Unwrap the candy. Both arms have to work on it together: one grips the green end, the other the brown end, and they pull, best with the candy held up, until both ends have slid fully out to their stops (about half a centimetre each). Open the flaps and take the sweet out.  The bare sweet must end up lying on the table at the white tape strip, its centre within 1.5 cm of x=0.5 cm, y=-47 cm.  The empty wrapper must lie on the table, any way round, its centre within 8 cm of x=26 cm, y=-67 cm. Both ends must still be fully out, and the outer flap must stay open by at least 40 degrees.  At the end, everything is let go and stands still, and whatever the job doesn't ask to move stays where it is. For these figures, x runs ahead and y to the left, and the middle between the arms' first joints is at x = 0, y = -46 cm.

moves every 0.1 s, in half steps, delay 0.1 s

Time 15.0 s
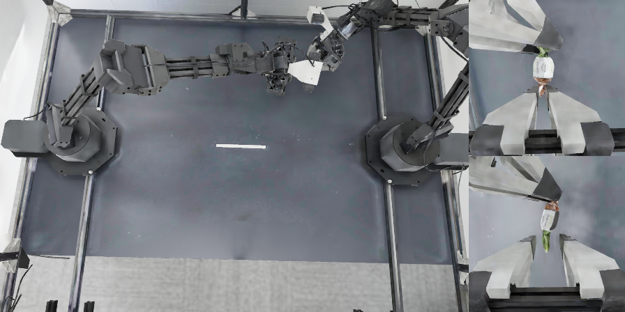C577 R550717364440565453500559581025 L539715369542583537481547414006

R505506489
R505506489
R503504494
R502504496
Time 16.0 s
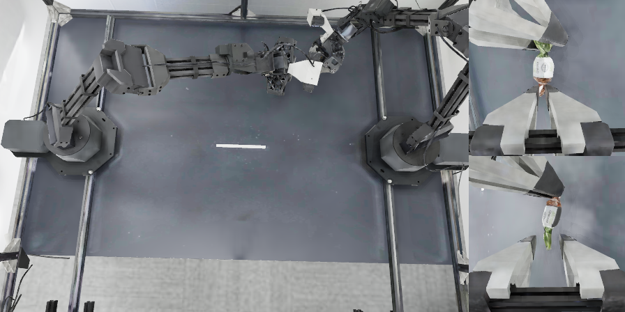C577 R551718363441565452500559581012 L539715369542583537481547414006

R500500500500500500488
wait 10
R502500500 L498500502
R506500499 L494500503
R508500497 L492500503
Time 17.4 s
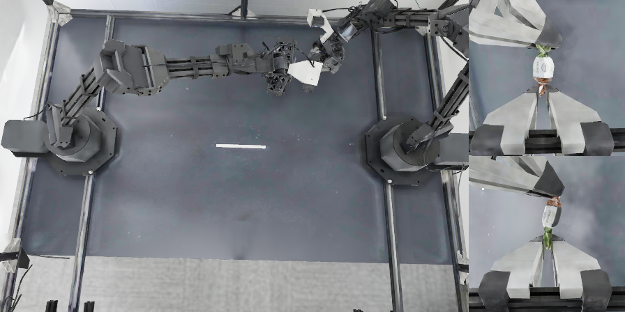C577 R551718362441565452500559580004 L539716368542583536481547414006

R510500499 L490500503
R512500499 L486498505
R516500498 L486500505
R520500498 L487500507
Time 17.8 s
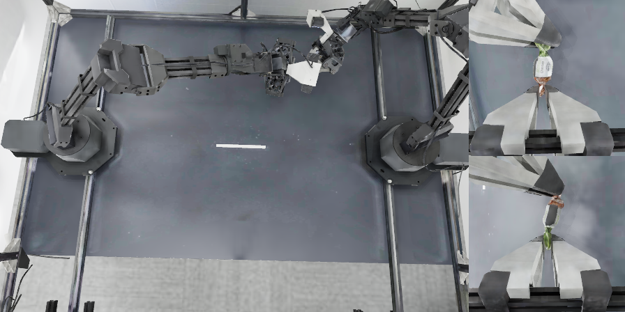C577 R551718362441565451499559580004 L539715368543583536481547414006

R520500500 L485500510
R520498500 L485502512
R520500502 L487500511
R519500504 L487500513
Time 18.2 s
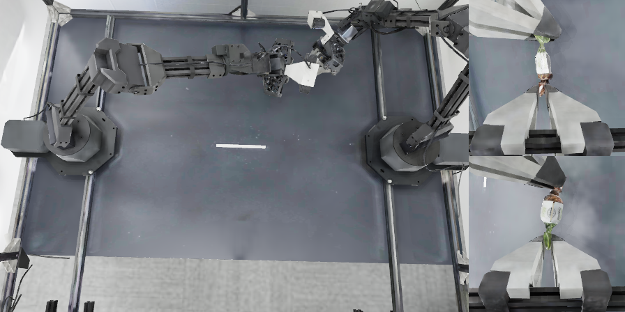C577 R552718361441565451498559581004 L538715367543583536480547414006

R516500502 L489502511
R516500502 L489500513
R516500502 L491502513
R517500504 L489502513
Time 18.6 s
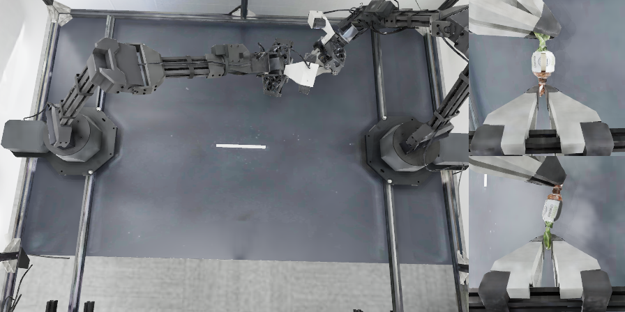C577 R552718361441565451498559581004 L538715367544583536480548414006

R515502505 L491502513
R515502505 L491504513
R515502507 L491504513
R515502507 L491502513
R514502503 L489502515
R515502505 L491504513
R515502505 L489504513
R514502503 L489502513
R515502505 L489504513
R515502505 L489504515
R515502505 L489504513
R515502505 L489504515
R515502505 L489504513
R515504505 L491504513
R509502505498504498514 L495504511
R505502506498504498505 L499504510
R505504506498504498515 L499504510
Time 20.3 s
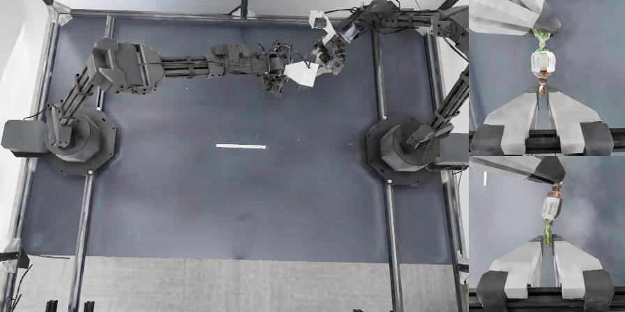C577 R553718362441565452499559581011 L537715368542583536481547414006

R498502500498502500511 L503504508
R498500498498500500513 L506504501
R498500500498502500506 L506504501
R504492504 L504510500494500503495
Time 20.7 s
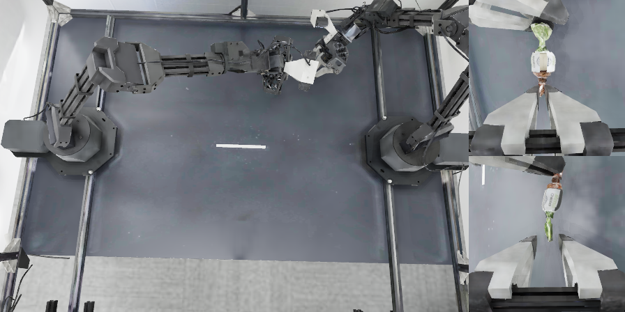C577 R553718362441565452499559581025 L537714369543583537482548414006

R511488509 L500518498488500505495
R539480510 L498530498479500508495
R560474512 L496534500471500509495
R549478511 L496532500477500508495
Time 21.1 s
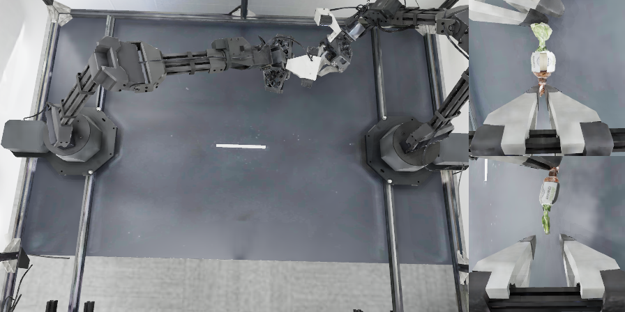C577 R559716363441565452500560580025 L538715368541587528481538410006

R554486495 L496530500479498508495
R562488480 L500528496477500508495
R566490477502498500500 L499530492477502508495
R554494480504500496500 L497530494473502509495
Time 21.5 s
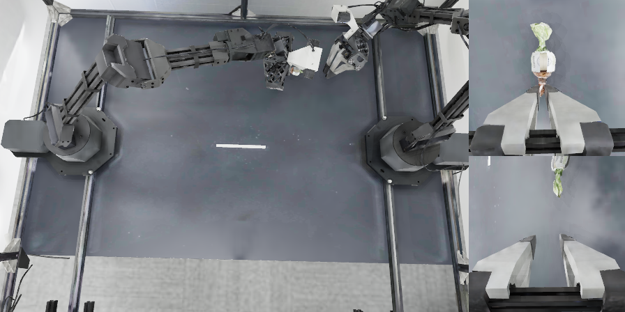C577 R570714362441565452501559580025 L537717369537591517480525405006

R538498478503498494500 L498534496469500509495
R520502482505498491500 L498536496465500510495
R509504485505498489500 L498536496465502510495
R503506488505500487500 L498536496471502509495
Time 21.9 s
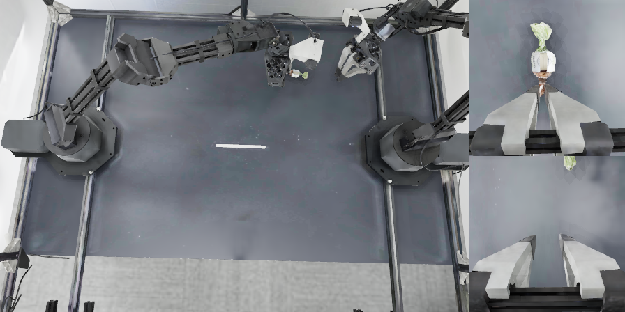C577 R575714360445569454503557582025 L537720369533594499480506402006

R501506488507498487500 L497534494477502506495
R499506486507498487500 L499530492486502503495
R497504488507498487500 L499524492494504503495
R499506488507498487500 L501520492
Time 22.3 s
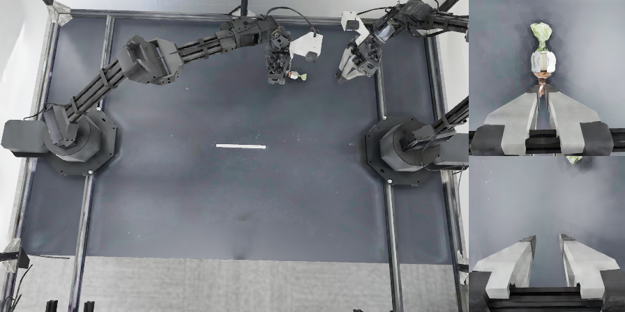C577 R576715359450576457508553584025 L537723369531595491481497402006

R499506488507498489500 L501516494
R499504490509500489500 L499514492
R497504490509500489500 L499514492
R497504490509500489500 L497514494498502500514
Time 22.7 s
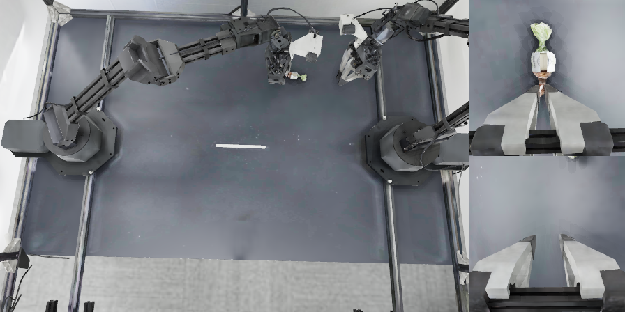C577 R576716358456581462512548587025 L537724369531595491480497402006

R497504490509498489500 L499512492498502500506
R499504492509498489505 L497508494498502502510
R499504494509500491505 L497502494
R499504494509500491500 L496492498
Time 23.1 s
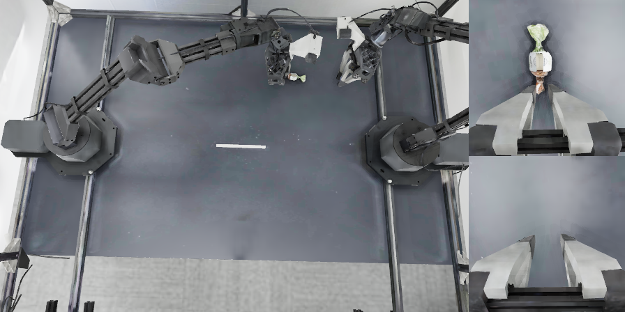C577 R577716358461586466515542590029 L537725368530595490480496402016

R499504494511500491500 L496482500
R497502494511500491500 L489464495493504495500
R497502494511500491500 L485442489489508489500
R497502494511500493500 L480424484484512478500
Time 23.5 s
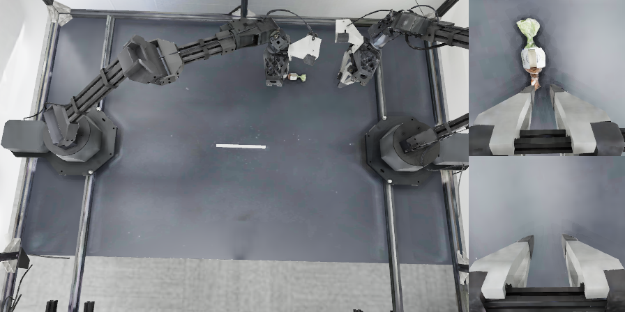C577 R577716358466590473518535592030 L535724366530594485476492403017

R498502496511500493500 L480412482481512470500
R498500496511500493500 L474412479478508464500
R496500498511500493500 L469412475478506462500
R496500498514502495500 L464410478480502460505
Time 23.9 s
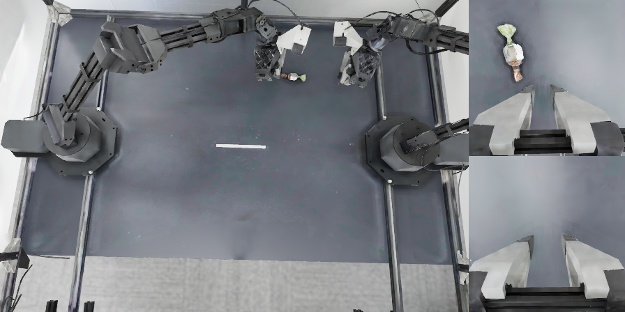C577 R577716358469593480520527594030 L531712362544585471466486407017

R496500498514502495500 L460410478482496458505
R496500498512500495500 L450414485486490459505
R496500498512500495500 L443420490488484459500
R496502496508500497500 L455442494491486471500
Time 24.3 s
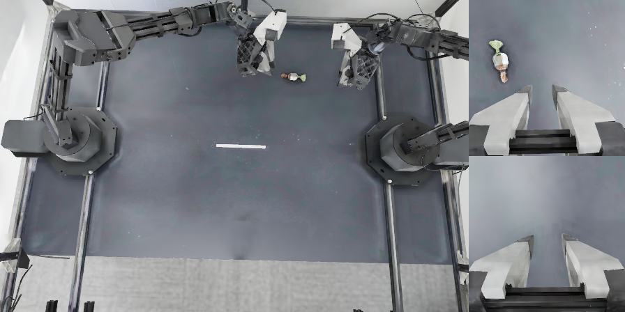C577 R577715358472595488522519596030 L523699359564569466465487407023

R496502498510500497500 L450452499493482475500
R496500498510500497500 L438456498495478474500
R494500499508500499500 L448460499496480478500
R494498499508500499500 L440470506498476482500
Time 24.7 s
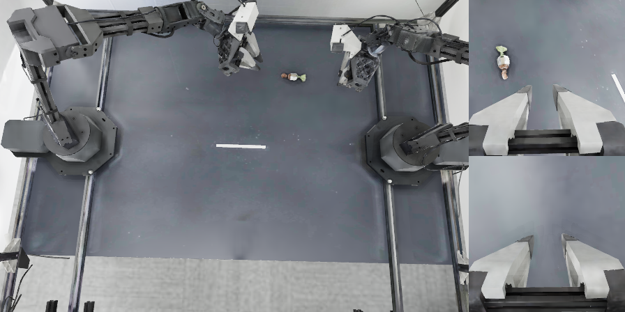C577 R577715359473596493522513597030 L514692360577558473473491404023

R494498501510502499500 L430480503500474484500
R494498499510500499500 L434484505501476486500
R494500499508500499500 L428496505499474490505
R494500499508502499500 L422504504501472494505
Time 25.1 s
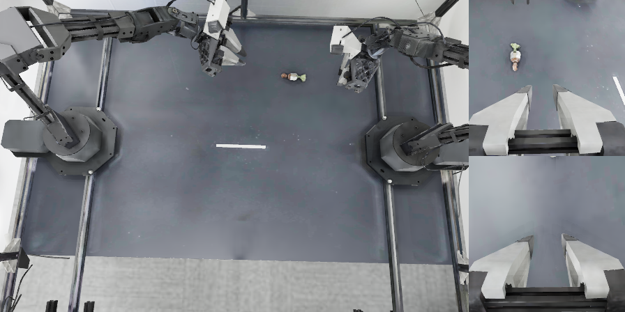C577 R576714359473596499523507597030 L503689360584551485485495401025

R494500499508502499500 L420508506501470494500
R486498501506500497500 L418516504502472498500
R480498504506498495500 L416522502500472500500
R477496508 L421526498500474502500
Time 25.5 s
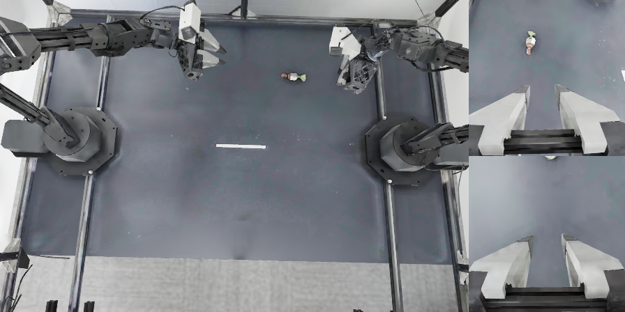C577 R575714359475597503524503597030 L489690362587549501501499400027

R452498521501498492500 L435526496498480502500
R431500529495498486500 L447526495498484504500
R438502522495496488500 L466522497496488502500
R436506521497496486500 L480518498496494502500
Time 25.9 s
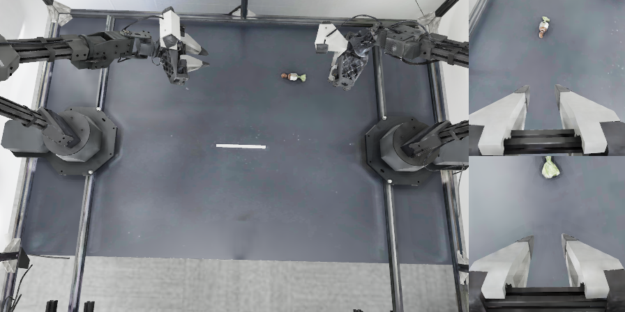C577 R567714362481598500523504597030 L480692361586550511512501401027

R430510523498498484500 L492514497
R426510522498498484500 L491514495
R431510515499496486500 L494514497
R441508512501498490500 L494514497
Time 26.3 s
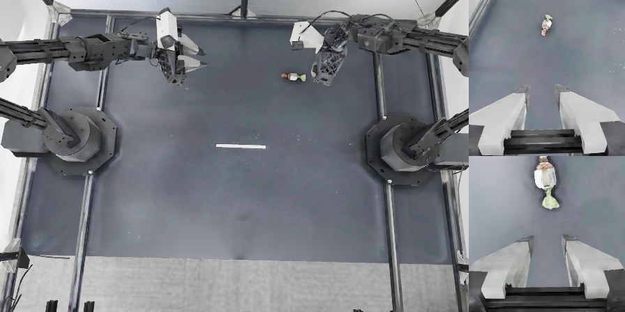C577 R557716365491600498524504597030 L479692361586550511512501401027

R449508509501500492500 L496512496
R457506508503498494500 L498510496
R463506508503498494500 L500508498
R468502505 L500506498
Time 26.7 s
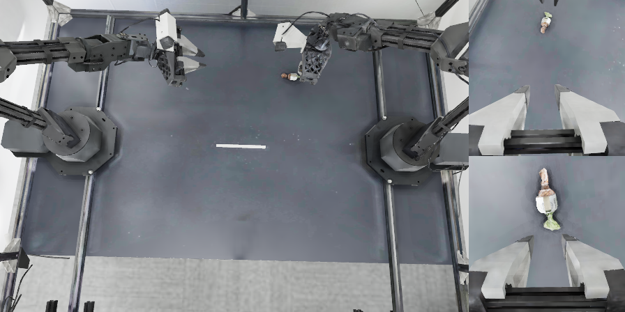C577 R551717366497600498524502597030 L479693361586550511512500401027

R470502505502500498500 L500508498
R472502503502500498500 L500506500
R472502503
R470502501504498498500
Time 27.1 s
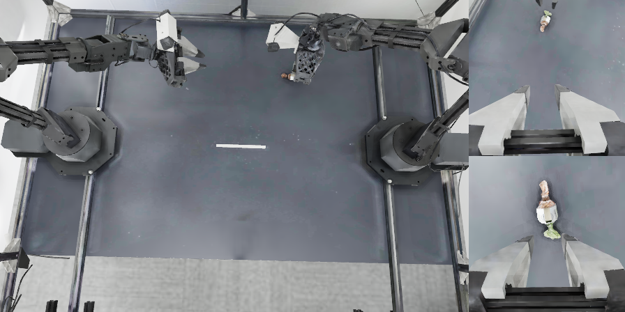C577 R548718366500600498524502597030 L479694361586551511513500401027

R476500502
R480498502
R484496502
R486496503
